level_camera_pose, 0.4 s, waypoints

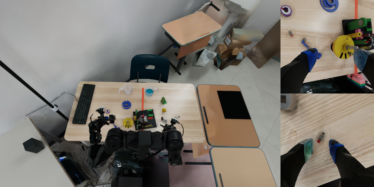R 272 1237 360, 15 94 30, 89 0 -46, 23. L -201 1057 399, 36 75 56, 91 -41 -3, 55. Camera 1268, 2 87 50, 100 -2 0
R568809340515594530589500454023 L450764350536575556591459497055

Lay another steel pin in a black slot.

R569812341515594530589500455024 L450764350537575556591458497056
